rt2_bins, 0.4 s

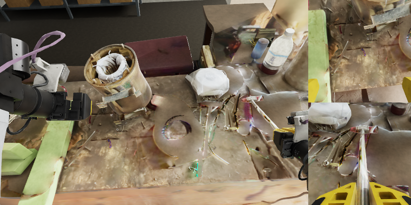R 300 -345 150, 85 7 -52, 12 -99 6, 13. L 273 267 317, 48 -3 -87, -1 -100 3, 94. Camera -3 4 706, 60 8 -80, 4 -100 -6

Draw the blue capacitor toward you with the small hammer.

0 162 122 122 128 123 117 255 128 128 128 128 128 128 0
